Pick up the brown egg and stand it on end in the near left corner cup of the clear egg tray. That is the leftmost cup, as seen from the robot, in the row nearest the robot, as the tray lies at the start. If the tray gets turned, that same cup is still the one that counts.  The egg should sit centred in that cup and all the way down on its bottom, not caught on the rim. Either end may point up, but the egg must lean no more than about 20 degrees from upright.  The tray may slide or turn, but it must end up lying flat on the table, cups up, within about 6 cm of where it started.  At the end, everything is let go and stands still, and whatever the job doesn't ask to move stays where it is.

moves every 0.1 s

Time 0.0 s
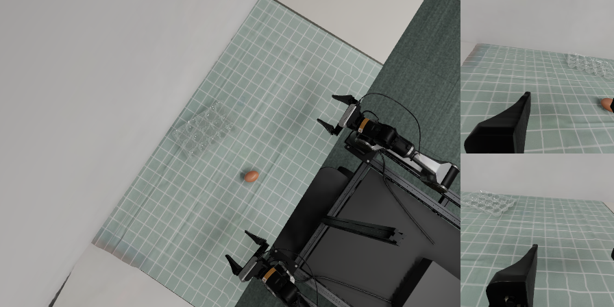C582 R586839340424539552553493584100 L505833220431536563562484577100

L501500503498501496468
L501500506496501491468
L503498512494502485482
L504497517493503480500
L506498522493503477500
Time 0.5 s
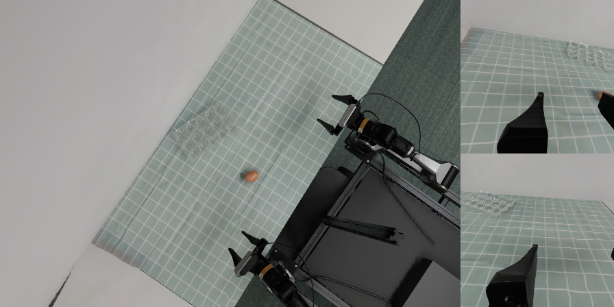C582 R586839340424539552553493584100 L505833223439552560560481578069

L507499525493502476500
L507501528493500476500
L507502529493498476500
L507504531493496476500
L506505531492495477500
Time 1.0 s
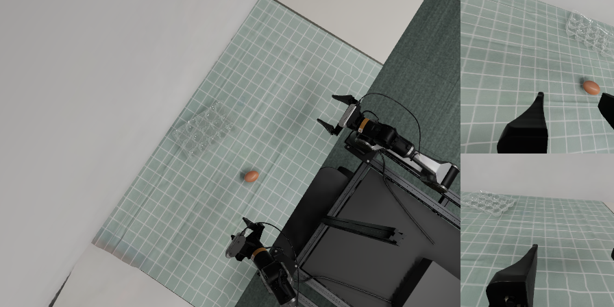C582 R586839340424539552553493584100 L507834233459574554553471580069

L508507534492494477500
L509508536491492477500
L509510537491490478500
L509511537491489479500
L510513537491487479500
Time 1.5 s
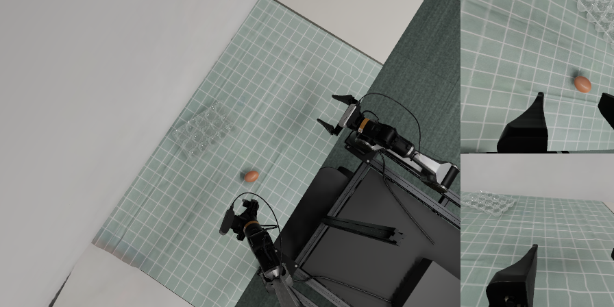C582 R586839340424539552553493584100 L510839249481591537532470590069

L510515537490486480500
L510515536491485481500
L511516535491484482500
L511517533491483482500
L511518532491482483500
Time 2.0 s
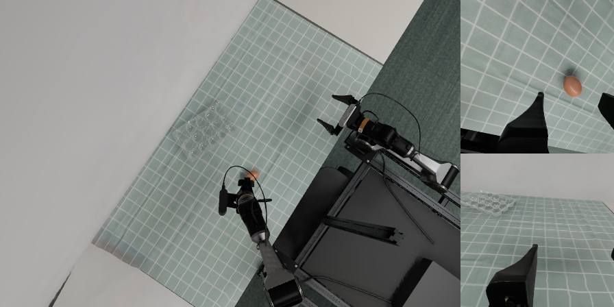C582 R586839340424539552553493584100 L512846264498597523504477597069

L511519530491482484500
L511517526491483485500
L509512517493487489500
L508510513494488490500
L508510511494489491500
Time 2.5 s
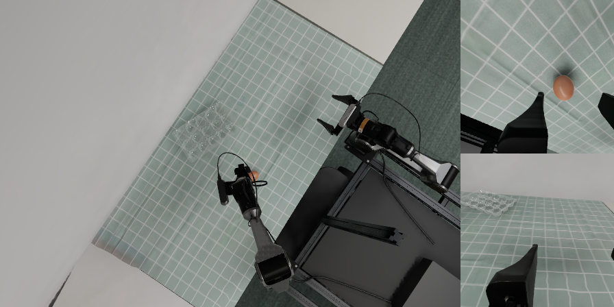C582 R586839340424539552553493584100 L514852273508598515483486598069

L508510511494489491500
L507508508495491493500
L506506506495492494500
L505506505495492494500
L505506505495492494500
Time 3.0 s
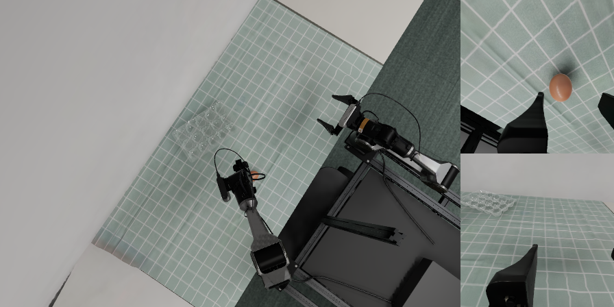C582 R586839340424539552553493584100 L515856277515598510469495595069

L505507505495492493500
L505507505495492493500
L505504503497494495500
L504502501498496497500
L503500500499498498500
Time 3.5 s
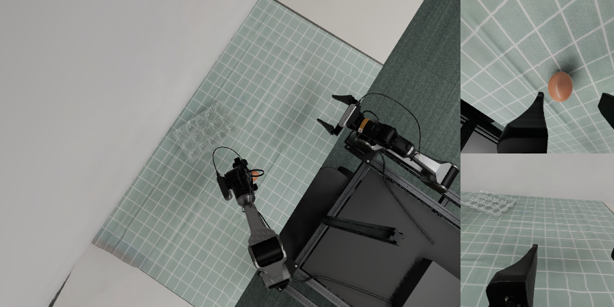C582 R586839340424539552553493584100 L516858278519598508462500593069

L503500500
L502500500
L502500500
hold
hold
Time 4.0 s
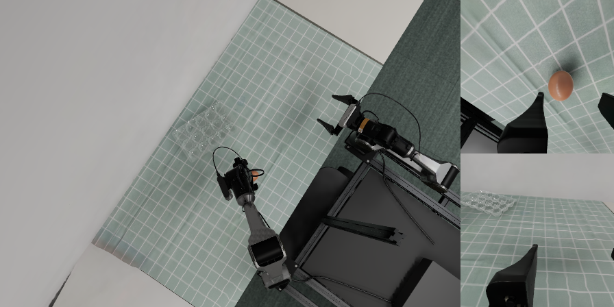C582 R586839340424539552553493584100 L517858278521598508461501592069

hold
hold
hold
L503511500500499500489
L506520500500498499489
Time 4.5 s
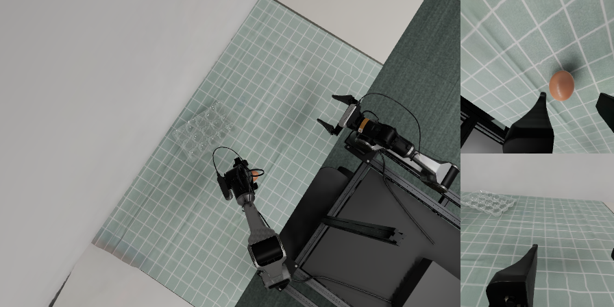C582 R586839340424539552553493584100 L517858278521597507461502592063

L507525500501498499495
L505519500
L504516500
L504515501
L504515501
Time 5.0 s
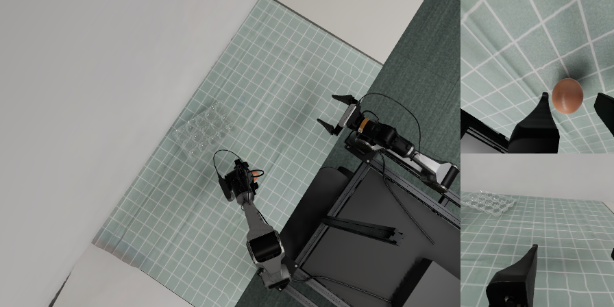C582 R586839340424539552553493584100 L518866278522597508457502590059

L504514501500501501500
L504513501
L504512500
L504512500
L504511500
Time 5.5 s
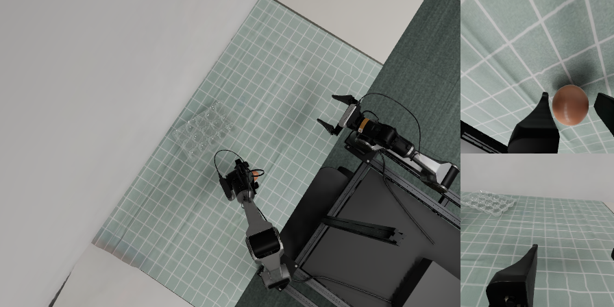C582 R586839340424539552553493584100 L518870279522597508457502590059

L504508499
L504506499
L503504499
L503503499
L503503499
L503503499
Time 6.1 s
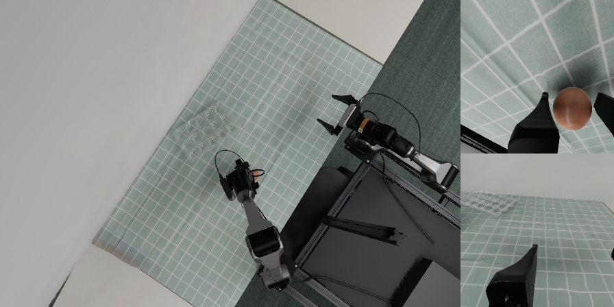C582 R586839340424539552553493584100 L519871279522597508457502590059

L503502499
L502501499
hold
hold
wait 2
L500500500501499499495
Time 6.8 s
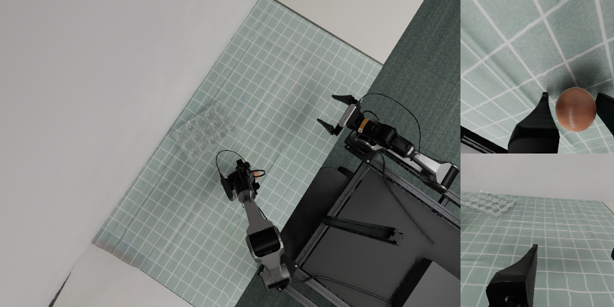C582 R586839340424539552553493584100 L520872279521597508458502591059

L500500500501499500495
L499500500500499500492
L498499500500500500492
L498499501500500500492
L498499501501500500492
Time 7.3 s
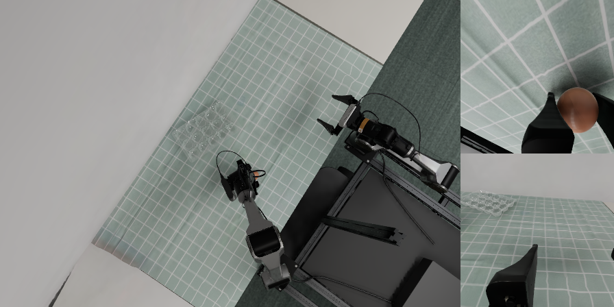C582 R586839340424539552553493584100 L520872279522597508458502591044

L498499501501500500492
L499499501500500500492
L499499501500500500492
L499499501500499500495
L500499501500500500506
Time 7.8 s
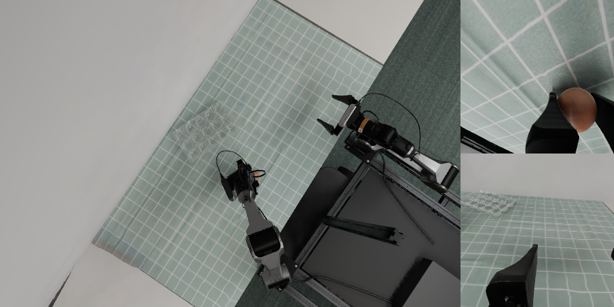C582 R586839340424539552553493584100 L520872279522597509458501591042

L499493502504502502500
L498486502508505505500
L496482503513508509500
L494481503515511511500
L491483504516513513500
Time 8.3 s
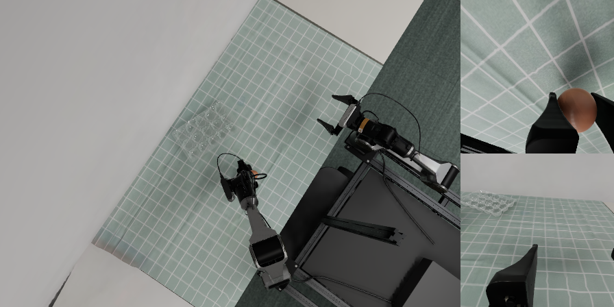C582 R586839340424539552553493584100 L518866280515597520465486593042

L490484505516515515500
L488484506516515517500
L486484507516514517500
L483485509515514518500
L480485510515514519500
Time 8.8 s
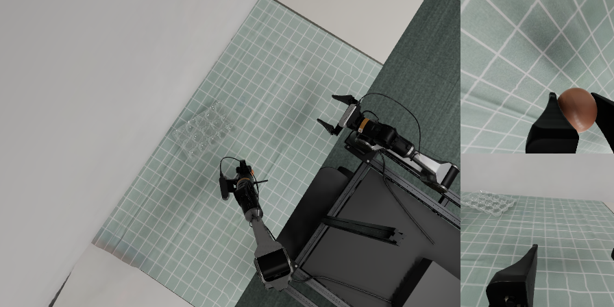C582 R586839340424539552553493584100 L513860283501592540489461591042

L477486511514513520500
L474486511513512521500
L472487512512511522500
L470487513512511523500
L468488514511511523500
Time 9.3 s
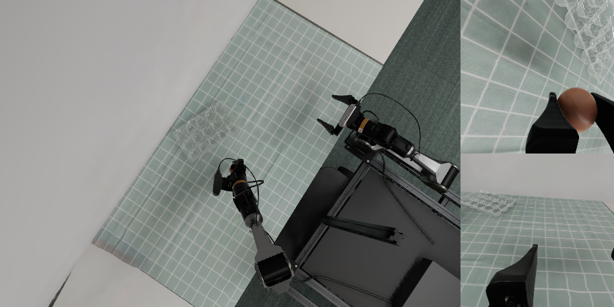C582 R586839340424539552553493584100 L502856288484582556516447583042

L467489514510511524500
L467491514509510524500
L467495514507509524500
L466497514506509524500
L467498515505509524500
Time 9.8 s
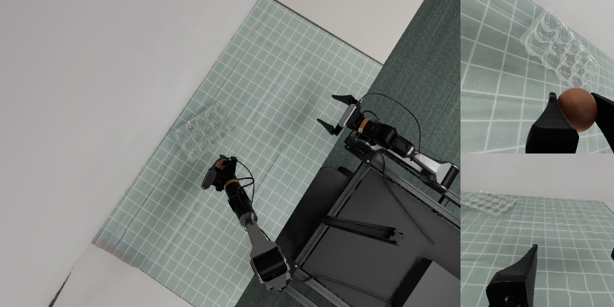C582 R586839340424539552553493584100 L488853293468568566543448574042

L468497515505509525500
L468496516504509526500
L468495517504508527500
L469494518504508527500
L471495516504508527500
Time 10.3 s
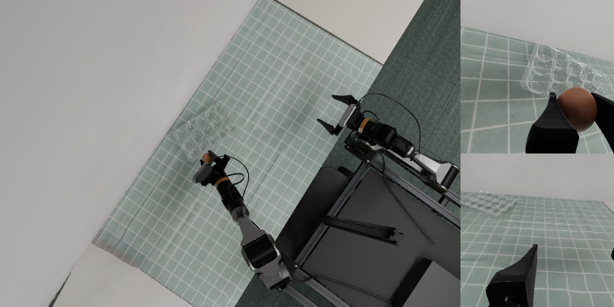C582 R586839340424539552553493584100 L476855298456553573566464566042

L474495514504507525500
L482494511503505519500
L486494511502505518500
L487495510502504517500
L488495509502504516500
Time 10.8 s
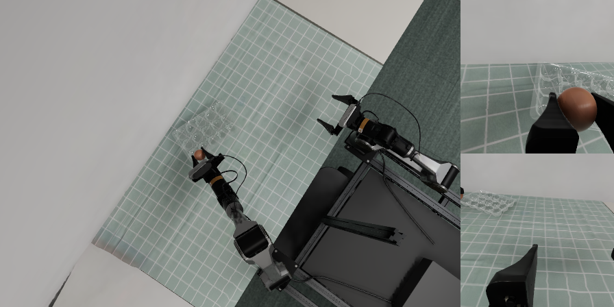C582 R586839340424539552553493584100 L468856302450541576577481561042

L490495508502504513500
L491495507502503513500
L492495507502504514500
L493496507502504516500
L493496507502504515500
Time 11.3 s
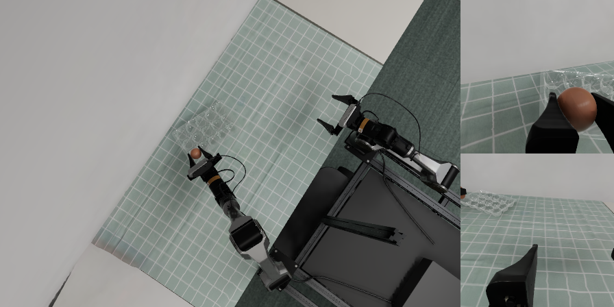C582 R586839340424539552553493584100 L465857303447533578581494558042

L495494505502503510500
L498493504502502506500
L500493504502501504500
L500493504503501503500
L500494503503501502500
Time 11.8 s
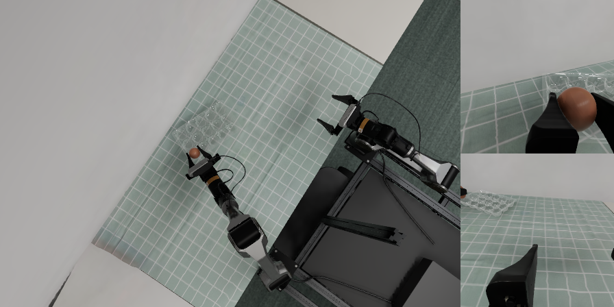C582 R586839340424539552553493584100 L464857304446530579582499557042

L500494503503501502500
L500495503
L501497502
hold
hold
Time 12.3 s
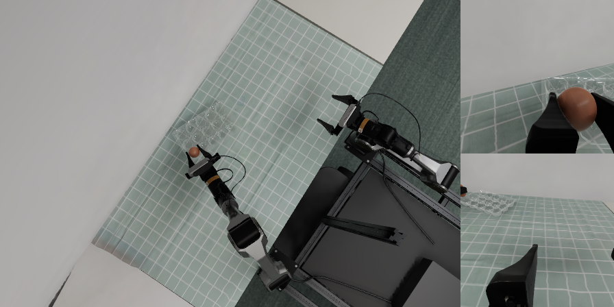C582 R586839340424539552553493584100 L463855304446527580583499556042

hold
hold
L498506501499500501500
L497511502
L496512502
L498511501
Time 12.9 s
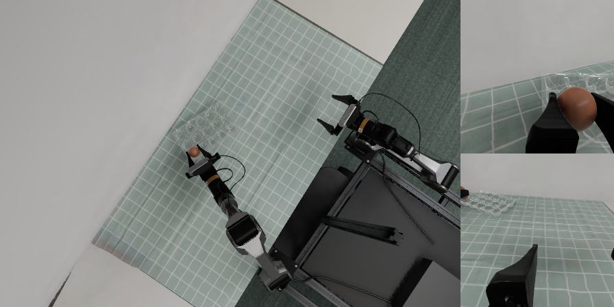C582 R586839340424539552553493584100 L463859305446528580583500556042

L499508501
L499507500
L499507500
L499507500
L499506500
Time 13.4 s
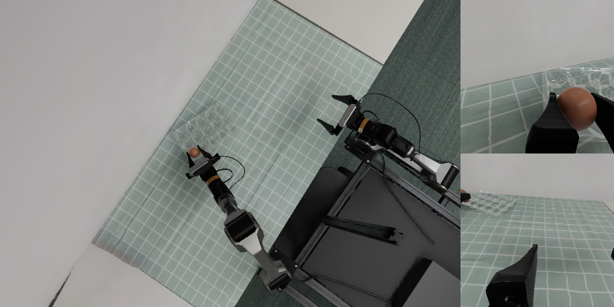C582 R586839340424539552553493584100 L463863305446528580583500556042

L499503501
hold
hold
hold
hold
hold
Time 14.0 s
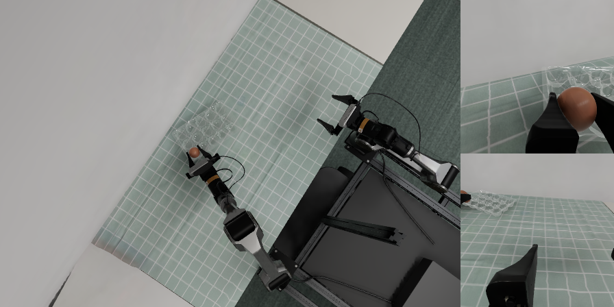C582 R586839340424539552553493584100 L463863305446527580583500556042

L500499500500500501527
L500500500500500501527
L500500499500500501516
hold
L500502499
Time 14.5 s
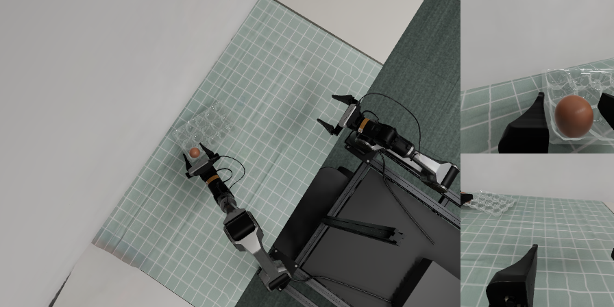C582 R586839340424539552553493584100 L463862305446526580583501556068

L501503499
L501503499
L505495492
L510488484
L517477475
L520468470
L522464467
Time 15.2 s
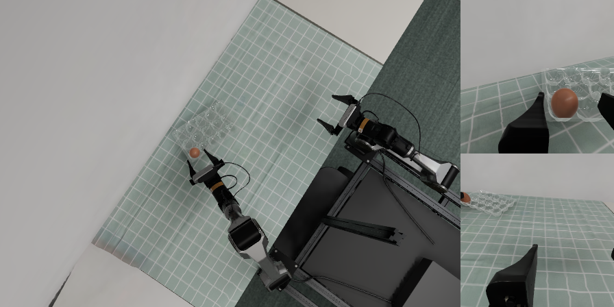C582 R586839340424539552553493584100 L467857298446527580583501555068

L522464466
L515476477
L508488488
L504497496
L502499498
